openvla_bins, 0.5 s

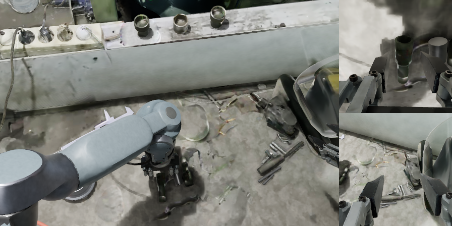R 318 41 960, -37 -32 87, 86 -48 19, 49. L -21 171 1192, 1 51 86, 100 -7 3, 39. Camera 1201, 0 -36 -93

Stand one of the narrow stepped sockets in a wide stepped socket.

128 128 128 128 128 128 123 129 132 135 128 128 128 82
